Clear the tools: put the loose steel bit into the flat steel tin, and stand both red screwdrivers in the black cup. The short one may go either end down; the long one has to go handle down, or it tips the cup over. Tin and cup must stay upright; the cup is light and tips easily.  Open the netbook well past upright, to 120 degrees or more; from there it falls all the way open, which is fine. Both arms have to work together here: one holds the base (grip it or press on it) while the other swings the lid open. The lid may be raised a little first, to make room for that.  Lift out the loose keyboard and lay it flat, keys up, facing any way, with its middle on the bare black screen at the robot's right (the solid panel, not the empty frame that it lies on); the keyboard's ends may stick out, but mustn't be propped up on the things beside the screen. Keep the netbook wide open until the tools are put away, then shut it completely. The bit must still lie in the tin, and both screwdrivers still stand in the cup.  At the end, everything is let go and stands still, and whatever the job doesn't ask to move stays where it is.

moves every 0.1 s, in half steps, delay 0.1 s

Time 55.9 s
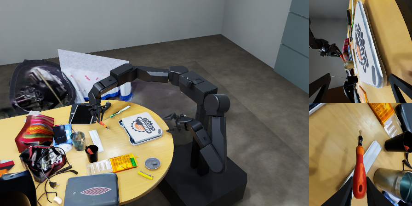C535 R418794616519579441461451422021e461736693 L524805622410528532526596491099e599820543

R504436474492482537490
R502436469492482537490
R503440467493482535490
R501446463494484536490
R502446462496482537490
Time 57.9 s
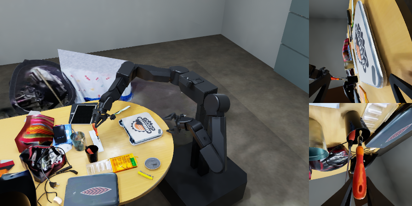C535 R419771574460567437565472429021e465724674 L525805622410528532526596491099e599820543

R494488464506494525490
R501488468504494516490
R496494479505498515490
R489496487506500518490
R495502485504498516490
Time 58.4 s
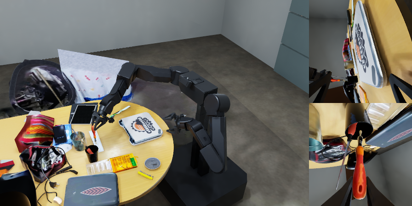C535 R418772569453563438571485431021e466723669 L525805622410528532526596491099e600820543

R498502485505496515490e502506485
R501508487506496513490
R506512483504496512490
R508514484504496509490
R507516488
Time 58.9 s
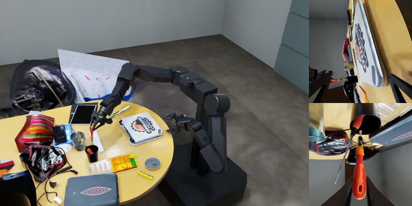C535 R416771568447559439573495432021e467724667 L525805622410528532526596491099e600820543

R505512491
R505510491
R505510491
R505508491
R502504497
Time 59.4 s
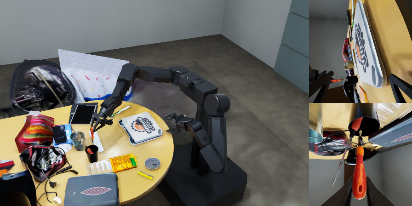C535 R417773567447559439574496433021e467724666 L525805622410528532526596491099e600820543

hold
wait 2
R497530501
R495560501
R498562503
R498562503
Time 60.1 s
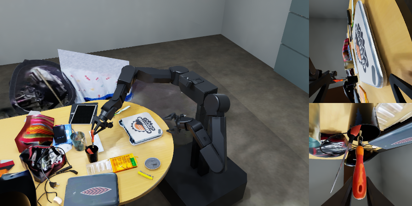C535 R417780566447559439574497433021e466728665 L525805622410528532526596491099e600820543

R496554500
R496540500
R500542500
R497528498
R496524500
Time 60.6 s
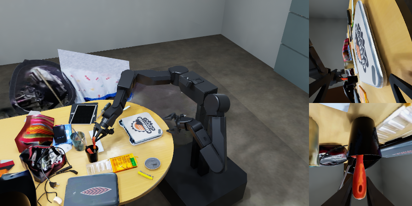C535 R417791566447559439574497433021e465735663 L525805622410528532526596491099e600820543

R496526502
R496516502
R497506501
R496500500500500500522
R497500501500500500522
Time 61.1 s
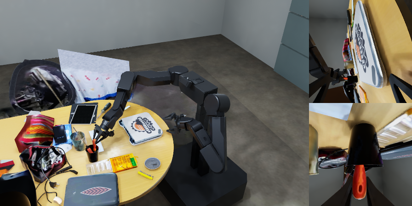C535 R417795567447559439574497433022e465737663 L525805622410528532526596491099e600820543

R496500500500502500519
hold
hold
hold
hold
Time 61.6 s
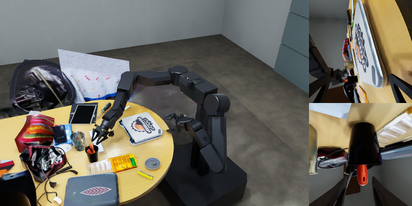C535 R417795566447559439574497433041e465737663 L525805622410528532526596491099e600820543

R511488513
R524474526
R548452541
R550426556
R533436534496496500500
R522466506496494500500
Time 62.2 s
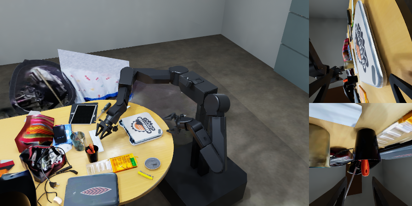C535 R423790575446560441573498431041e464733671 L525805622410528532526596491099e600820543

R510486499
R510488499
R508488498
R508488498
R505492499
